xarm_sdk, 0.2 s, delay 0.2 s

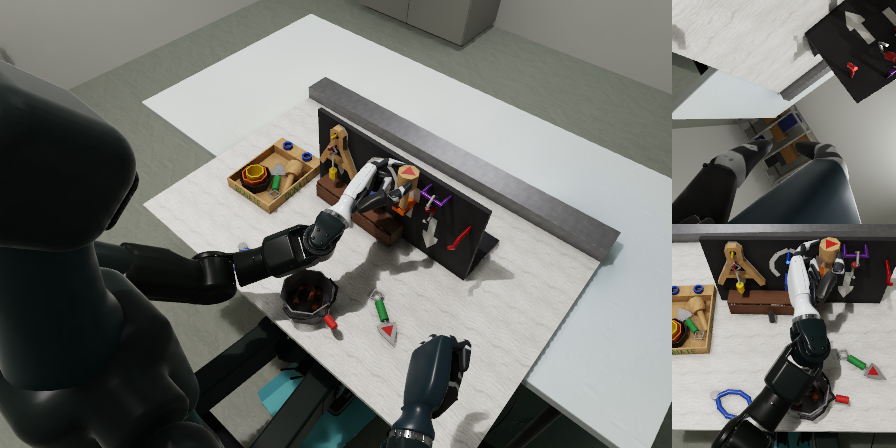R 380 -352 255, 89 -8 -46, 34 78 52, 21, tips -7 72 199, 0 111 197, -12 80 139, -35 88 135, -57 99 133. L 628 -71 265, 62 -74 25, 76 64 0, 42, tips -17 75 181, -7 169 173, 5 111 123, 28 117 119, 51 127 115. Camera 28 -422 942, 47 43 -77, 67 -74 0
right.set_servo_cartesian([379.7, -351.7, 255.0, 131.1, 46.2, 117.1])
right.set_gripper_position(187)
right.move_thumb(-6.5, 71.7, 199.4)
right.move_index(0.0, 111.2, 196.6)
right.move_middle(-12.1, 80.2, 138.6)
right.move_ring(-34.9, 88.4, 134.7)
right.move_little(-57.3, 99.3, 133.3)
left.set_servo_cartesian([628.1, -71.3, 264.8, -0.6, 75.5, -50.5])
left.set_gripper_position(370)
left.move_thumb(-16.6, 74.9, 181.2)
left.move_index(-7.2, 169.2, 173.0)
left.move_middle(4.9, 110.8, 123.1)
left.move_ring(28.0, 117.2, 118.8)
left.move_little(51.2, 127.4, 115.0)

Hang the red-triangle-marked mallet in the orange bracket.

right.set_servo_cartesian([381.2, -351.7, 258.4, 130.7, 46.2, 116.7])
right.set_gripper_position(227)
right.move_thumb(-6.6, 72.2, 199.3)
right.move_index(0.0, 110.5, 196.3)
left.set_servo_cartesian([633.5, -68.1, 258.8, -0.9, 75.7, -50.7])
left.set_gripper_position(0)
left.move_index(-7.2, 169.0, 173.0)
